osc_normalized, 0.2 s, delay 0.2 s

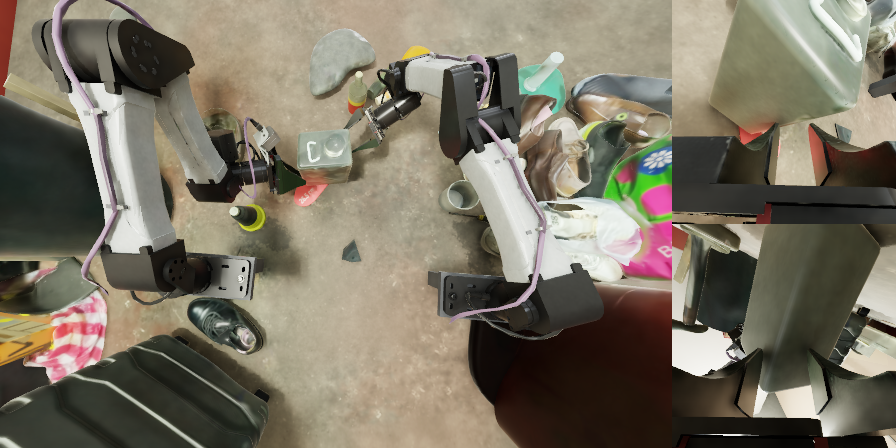R 363 15 144, -41 79 -45, -72 -59 -38, 52. L 257 143 131, 34 -86 -37, -70 -50 51, 34. Camera 67 5 741, 11 5 -99, 7 -100 -4

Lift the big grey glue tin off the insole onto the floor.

[0.060, -0.104, -0.080, -0.021, -0.002, -0.060, -0.17, -0.138, 0.022, -0.059, 0.004, 0.142, 0.035, 0.22]
